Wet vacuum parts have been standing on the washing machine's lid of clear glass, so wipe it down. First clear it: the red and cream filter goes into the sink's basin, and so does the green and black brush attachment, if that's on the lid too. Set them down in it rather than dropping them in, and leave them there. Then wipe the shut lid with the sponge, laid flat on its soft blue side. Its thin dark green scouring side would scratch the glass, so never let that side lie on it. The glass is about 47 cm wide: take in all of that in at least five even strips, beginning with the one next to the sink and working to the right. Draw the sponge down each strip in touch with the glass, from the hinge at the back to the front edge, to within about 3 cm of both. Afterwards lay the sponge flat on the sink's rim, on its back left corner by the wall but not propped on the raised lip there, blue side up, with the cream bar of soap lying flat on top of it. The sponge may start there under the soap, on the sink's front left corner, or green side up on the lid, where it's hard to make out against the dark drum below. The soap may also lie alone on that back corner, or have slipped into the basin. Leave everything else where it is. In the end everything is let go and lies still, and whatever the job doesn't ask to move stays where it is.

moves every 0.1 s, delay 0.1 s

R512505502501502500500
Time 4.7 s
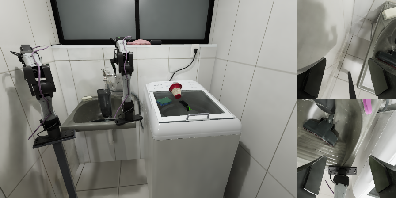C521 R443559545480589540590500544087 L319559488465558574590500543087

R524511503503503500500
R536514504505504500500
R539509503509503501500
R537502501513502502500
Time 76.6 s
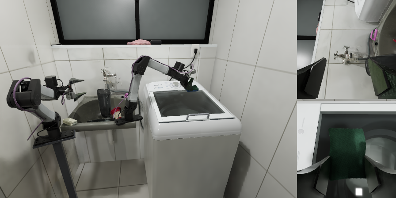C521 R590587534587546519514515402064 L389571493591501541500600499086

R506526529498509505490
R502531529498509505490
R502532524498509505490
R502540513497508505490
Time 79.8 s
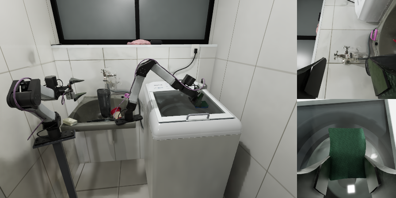C521 R598607494585552510504513401064 L389571493591501541500600499086

R485552452499502514490
R487553446500503513490
R488553452500502513490
R489552460501500512490
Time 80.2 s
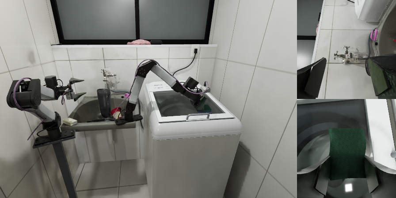C521 R598609480584553509502512401064 L389571493591501541500600499086

R500527476501498504490
R511503487502497496490
R509486497501499497490
R507469507
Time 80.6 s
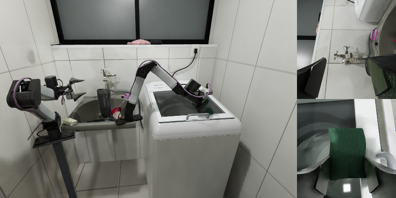C521 R599609474585552512505514401064 L389571493591501541500600499086

R507473520
R505483533
R503494537
R504501536501504503490
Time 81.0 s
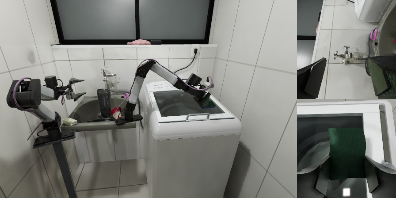C521 R602599481586548516511513401064 L389571493591501541500600499086

R506503530501507504490
R508504524501508503490
R510506527501508503490
R510514529501508505490
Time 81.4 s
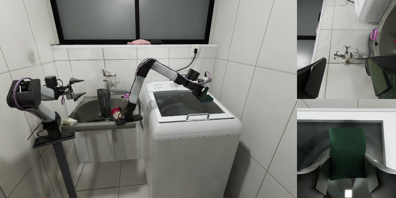C521 R604594495587546518514513402064 L389571493591501541500600499086

R510520526501508506490
R510523528501508507490
R510524529500509507490
R510523526500509507490
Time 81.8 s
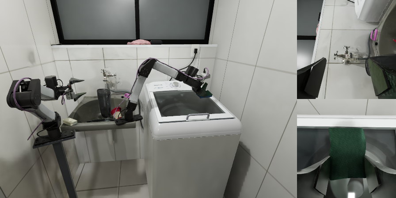C521 R607591507587546519514513402064 L389571493591501541500600499086

R510522528500508506490
R510523529500508506490
R511524524500508506490
R511525527499508507490
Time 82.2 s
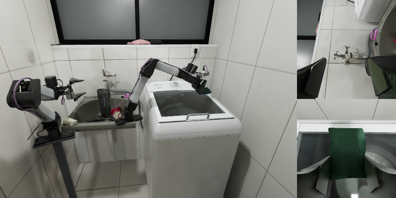C521 R610588520587545519514514402064 L389571493591501541500600499086

R511525529499508507490
R510525526499508506490
R508527529499508507490
R509529530498508507490
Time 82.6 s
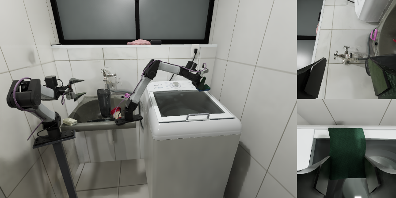C521 R613586532587545519514515402064 L389571493591501541500600499086

R510529526498508507490
R505535528498508507490
R501540529497508507490
R501541524497509507490
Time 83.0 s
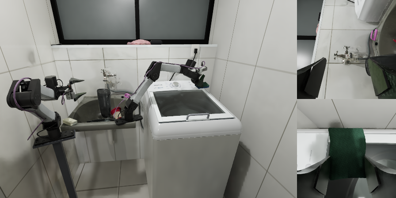C521 R615584545587545519514515402064 L389571493591501541500600499086

R501549513497508507490
R502556501498508506490
R500566490495508509490
R497576488493508512490
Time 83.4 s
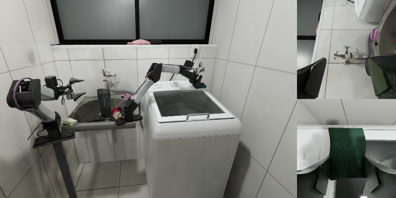C521 R613590553586548519514514402064 L389571493591501541500600499086

R496575487493507513490
R496569487493507513490
R498563474493508511490
R501556461493509509490
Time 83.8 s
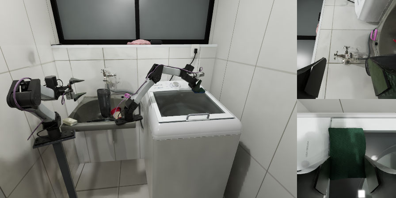C521 R612598552583553517512512401064 L389571493591501541500600499086

R502554448494509509490
R502554436494509510490
R501554441493508511490
R500556441492507512490
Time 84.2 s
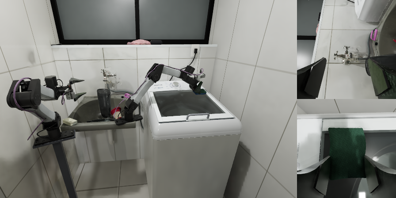C521 R613600545584552515509513401064 L389571493591501541500600499086

R497555446493504512490
R494555443494503512490
R493553450494504512490
R493554447494504512490
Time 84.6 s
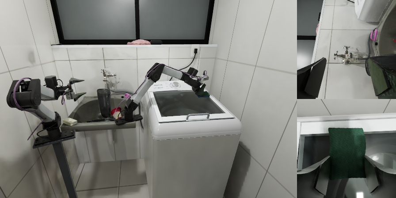C521 R616602533585552513508513401064 L389571493591501541500600499086

R493554448494503512490
R492555443495503512490
R491554450494504513490
R491554449495504513490
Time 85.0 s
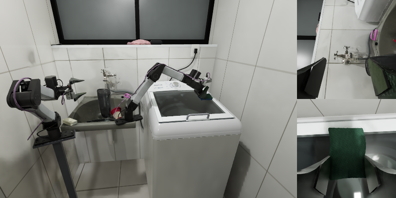C521 R617603522585551513507514401064 L389571493591501541500600499086

R490554450495503513490
R490554445496503513490
R489554451495504513490
R489554450496504513490
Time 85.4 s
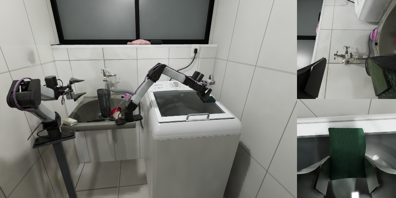C521 R619605511585551513507514401064 L389571493591501541500600499086

R488554450496503513490
R488555445497503513490
R487554452497504514490
R487554452497504514490
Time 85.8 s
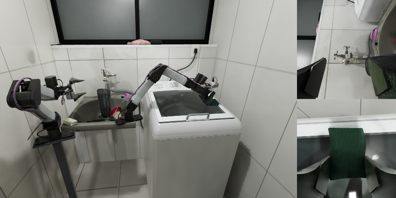C521 R621606500585552512506513401064 L389571493591501541500600499086

R487553454498503513490
R489554452499502513490
R490554450500502512490
R492554451500502512490
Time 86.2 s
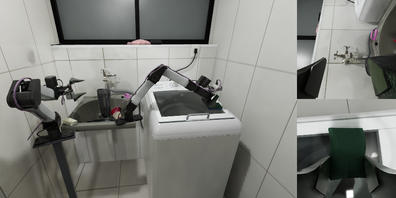C521 R621608487584553510504513401064 L389571493591501541500600499086

R493554456500501511490
R502528474501498503490
R511504488502497496490
R510486500502498496490
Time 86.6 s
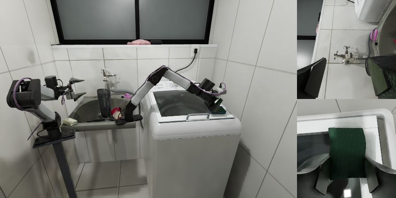C521 R621609476584553511504513401064 L389571493591501541500600499086

R508470509501499497490
R505479507
R499493504
R496505503501501503490
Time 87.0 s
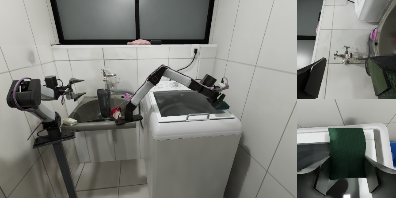C521 R625601476587548512506513401064 L389571493591501541500600499086

R496506500501501503490
R498504499
R498503499
R499502499
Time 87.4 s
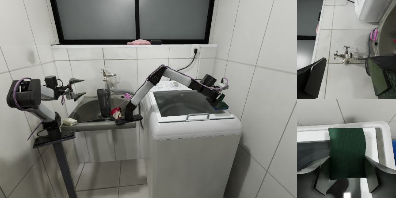C521 R624601477586550513507514401064 L389571493591501541500600499086

R499502499
R499502499
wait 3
R499502499
R499502499
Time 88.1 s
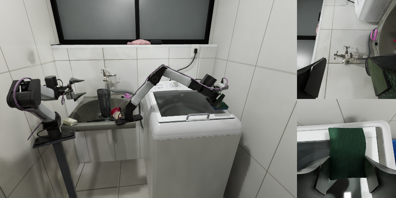C521 R624602477585550513506514401064 L389571493591501541500600499086

R499502499
hold
hold
hold
